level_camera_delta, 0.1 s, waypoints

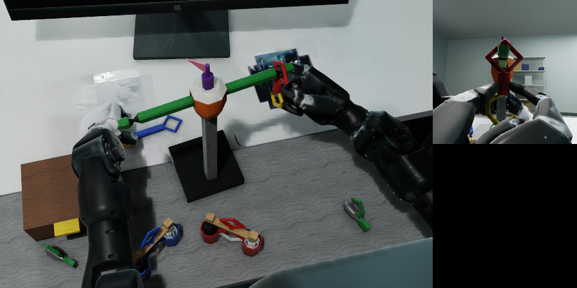R 103 605 439, -81 -49 -31, -34 -2 94, 11, tips 3 93 172, 5 130 183, -7 91 119, -27 92 121, -46 95 119. L -174 834 488, 46 87 19, -38 0 92, 25, tips 14 104 164, 16 154 170, 22 103 108, 41 105 108, 58 110 104. Camera 868, 0 88 48, 100 0 0

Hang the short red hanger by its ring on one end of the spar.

R498504498501499499492t500500500i500500500 L500500499499500500506t500501500i500499500
